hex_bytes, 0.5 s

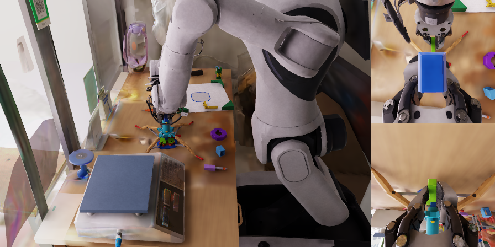R -88 795 1101, 1 98 -21, 99 3 15, 14. L -76 674 1023, -11 70 70, 99 0 15, 15. Camera 825, 0 58 82, 100 0 0

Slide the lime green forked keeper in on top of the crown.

7E980880680980681DCA4800800800800800800FFF
